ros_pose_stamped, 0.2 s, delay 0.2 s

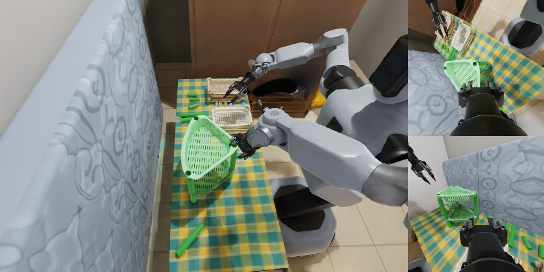R 385 -448 278, 77 47 -43, 50 -86 -4, 52. L 444 -36 389, 21 -34 -92, -51 76 -40, 49. Camera 617 415 1119, -7 -60 -80, -99 12 0
right_pose: {position: {x: 0.3851, y: -0.4476, z: 0.2776}, orientation: {x: -0.819, y: -0.210, z: -0.512, w: 0.153}}
right_gripper: {position: 0.0516}
left_pose: {position: {x: 0.4440, y: -0.0359, z: 0.3886}, orientation: {x: -0.285, y: 0.937, z: -0.195, w: 0.054}}
left_gripper: {position: 0.0494}

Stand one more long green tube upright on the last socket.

right_pose: {position: {x: 0.3849, y: -0.4476, z: 0.2775}, orientation: {x: -0.818, y: -0.210, z: -0.512, w: 0.153}}
left_pose: {position: {x: 0.4053, y: -0.0371, z: 0.4005}, orientation: {x: -0.281, y: 0.938, z: -0.195, w: 0.052}}
left_gripper: {position: 0.0496}
